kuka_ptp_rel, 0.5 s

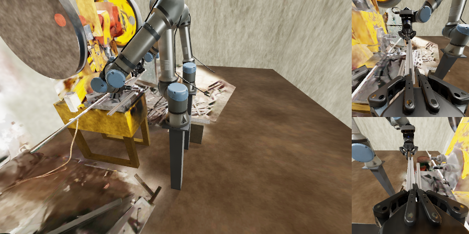R joints -84 -102 -128 -39 149 272, 436 -110 155, -6 86 -51, 100 7 0, 2. L joints -54 -92 -131 -97 39 -214, 393 120 142, 7 -91 -41, -100 -7 -1, 14. Camera -141 956 527, 17 -81 -57, -98 -21 0

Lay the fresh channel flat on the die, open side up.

R: PTP_REL {A1 -0.34, A2 -0.76, A3 1.04, A4 -0.89, A5 0.01, A6 -0.69}
R: GRIP(0.3)
L: PTP_REL {A1 -0.94, A2 -0.98, A3 0.57, A4 1.28, A5 -0.71, A6 -0.98}
L: GRIP(0.0)
